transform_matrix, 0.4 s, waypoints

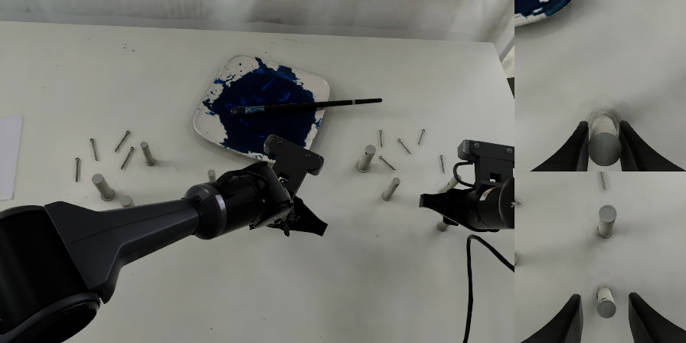R 297 -339 74, 37 -7 -93, -18 -98 1, 32. L 299 -47 62, 34 -19 -92, -47 -88 1, 19. Camera 4 0 716, 49 -1 -87, 2 -100 2
right matrix: 0.913 -0.175 0.369 0.297 -0.158 -0.985 -0.075 -0.339 0.376 0.010 -0.926 0.074; gripper: 0.032
left matrix: 0.818 -0.467 0.336 0.299 -0.428 -0.884 -0.186 -0.047 0.384 0.008 -0.923 0.062; gripper: 0.019

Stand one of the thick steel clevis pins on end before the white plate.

right matrix: 0.917 -0.175 0.358 0.297 -0.159 -0.985 -0.073 -0.339 0.365 0.010 -0.931 0.057; gripper: 0.033
left matrix: 0.823 -0.464 0.329 0.298 -0.430 -0.886 -0.173 -0.045 0.372 0.001 -0.928 0.052; gripper: 0.006
